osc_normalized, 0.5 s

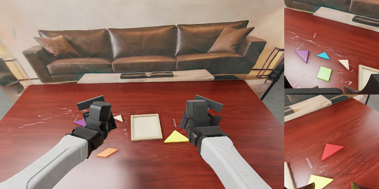R 451 -250 157, 72 -39 -58, -50 -86 -4, 74. L 476 142 150, 82 23 -53, 33 -94 11, 52. Camera 72 -33 702, 73 1 -68, 1 -100 -1

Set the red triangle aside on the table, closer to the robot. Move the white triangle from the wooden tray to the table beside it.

[0.317, -0.054, -0.171, -0.024, -0.086, -0.342, -1.00, 0.370, -0.195, -0.191, -0.019, -0.127, 0.261, -0.41]
